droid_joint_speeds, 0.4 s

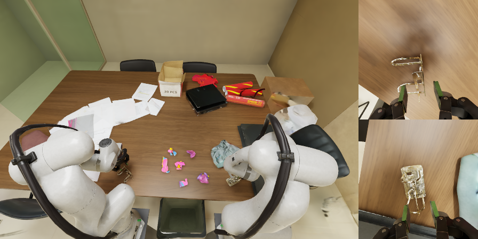R joints -5 8 -6 -166 9 174 -137, 327 -384 107, 1 0 -100, 88 47 0, 40. L joints 55 12 -26 -161 33 171 -55, 336 430 107, 1 0 -100, 80 -60 1, 50. Camera -91 -12 1187, 63 4 -77, 6 -100 -1

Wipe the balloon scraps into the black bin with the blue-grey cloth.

[0.12, 0.25, 0.07, 0.70, -0.09, -0.46, 0.11, 0.11, -0.93, -0.87, 0.50, -0.22, -1.92, -0.19, 2.08, 0.00]
